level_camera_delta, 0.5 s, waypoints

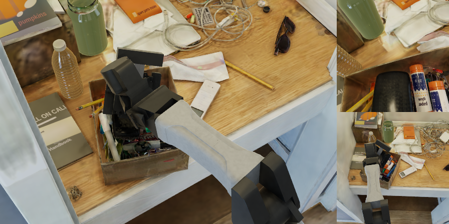R -96 838 583, -20 63 75, 97 24 5, 60. Camera 940, 0 83 56, 100 0 0

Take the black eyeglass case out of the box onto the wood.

R512407508512501511459
